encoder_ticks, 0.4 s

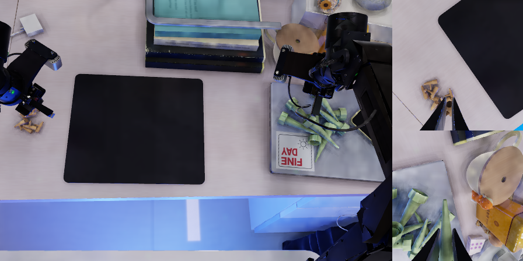R joints -4 102 86 -49 5 -79, 428 -340 125, 37 -12 -92, 89 -23 39, 14. L joints -4 98 74 -49 11 28, 368 239 91, 23 -23 -95, -57 -82 6, 7. Camera 1 4 849, 38 -11 -92, -1 -99 11
2007,3212,3024,1491,2109,1147,14,2001,3160,2894,1489,2176,2367,7

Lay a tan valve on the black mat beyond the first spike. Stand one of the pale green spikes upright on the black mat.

2104,3116,2857,1703,2131,1386,0,1952,3224,2955,1509,2233,2412,0
